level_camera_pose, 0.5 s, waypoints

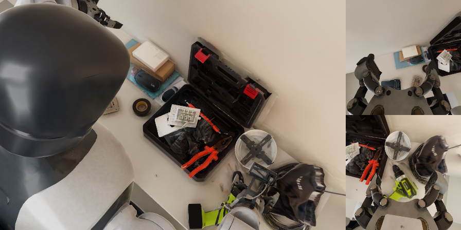R 250 1035 266, 38 62 68, 86 3 -51, 121. L -199 874 798, 65 60 46, 56 2 -83, 121. Camera 1211, 0 90 44, 100 0 0
R563759316538562568586503449121 L450718450565560546556502417121

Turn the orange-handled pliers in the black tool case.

R540773339544574551574502433121
